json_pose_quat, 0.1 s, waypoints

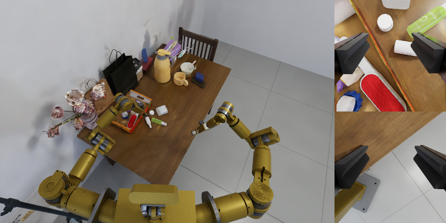R 496 -245 135, 25 18 -95, 42 -91 -6, 64. L 676 146 107, 33 -31 -89, -82 -56 -11, 60. Camera -124 -40 1334, 55 1 -83, 3 -100 1
{"right": {"position": [0.496, -0.245, 0.135], "rotation": [0.061, -0.965, -0.208, -0.144], "gripper": 0.064}, "left": {"position": [0.676, 0.146, 0.107], "rotation": [0.058, 0.855, -0.464, 0.225], "gripper": 0.060}}

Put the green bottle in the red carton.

{"right": {"rotation": [0.062, -0.965, -0.208, -0.144]}, "left": {"position": [0.663, 0.123, 0.098], "rotation": [0.072, 0.801, -0.547, 0.232], "gripper": 0.061}}
